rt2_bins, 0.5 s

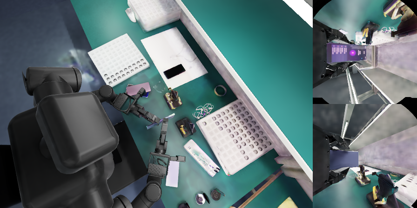R 318 -11 188, 60 80 0, 0 0 -100, 75. L 282 -8 188, 55 -84 0, 0 0 100, 74. Camera 204 -114 926, 15 27 -95, 89 -46 1

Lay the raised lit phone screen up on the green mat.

0 121 119 128 129 128 128 39 126 133 123 144 128 127 115
